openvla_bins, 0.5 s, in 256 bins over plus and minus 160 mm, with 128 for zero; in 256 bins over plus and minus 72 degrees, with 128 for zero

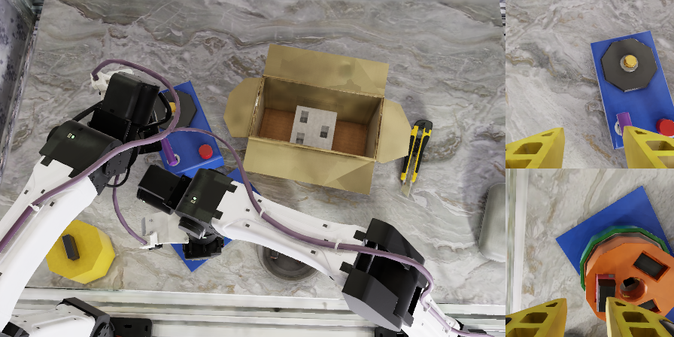R -94 127 850, -15 38 91, -13 -92 36, 26. L -207 -71 809, -13 -25 96, 98 -19 9, 38. Camera 935, -2 -35 -94

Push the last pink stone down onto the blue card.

126 129 131 128 128 127 68 128 128 128 128 128 128 108
